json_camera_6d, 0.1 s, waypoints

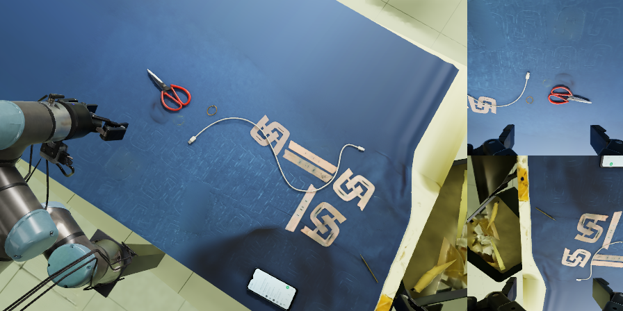R 403 315 677, 25 -13 96, -88 -45 17, 88. L -299 -92 783, 24 -16 96, -86 -50 13, 88. Camera 1140, 0 -28 -96
{"right": {"position": [0.403, 0.315, 0.677], "rotation": [-0.414, 0.882, 0.227, -0.875, -0.454, 0.167], "gripper": 0.088}, "left": {"position": [-0.299, -0.092, 0.783], "rotation": [-0.456, 0.853, 0.253, -0.857, -0.498, 0.133], "gripper": 0.088}}

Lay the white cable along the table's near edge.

{"right": {"position": [0.413, 0.259, 0.749], "rotation": [-0.187, 0.977, 0.107, -0.959, -0.205, 0.196], "gripper": 0.076}, "left": {"position": [-0.276, -0.089, 0.839], "rotation": [-0.509, 0.841, 0.185, -0.836, -0.534, 0.127], "gripper": 0.076}}
